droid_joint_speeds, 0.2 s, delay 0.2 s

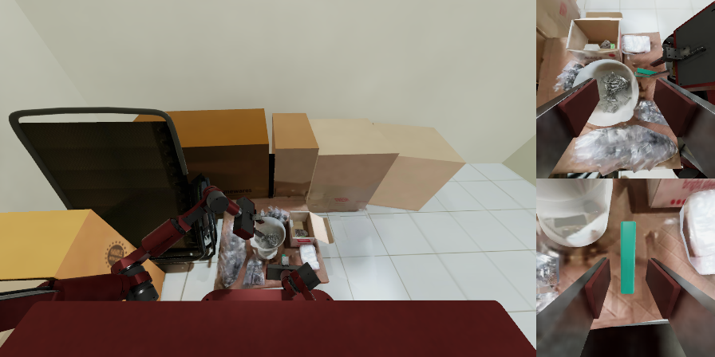R joints 100 -105 -113 -68 -28 57 36, 411 -78 52, 53 -3 -85, -6 -100 0, 36. L joints -113 -94 138 -87 -36 77 38, 509 30 228, 1 -57 -82, -100 -2 0, 57. Torso joints 270. Base. Camera 93 0 949, 71 0 -70, 0 -100 0

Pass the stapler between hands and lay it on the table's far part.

[0.01, 0.00, 0.00, 0.05, 0.00, -0.03, 0.03, 0.61, 0.00, 0.00, 0.00, 0.00, 0.00, 0.00, 0.00, 0.40, 0.000, 0.000, 0.000, 0.00]
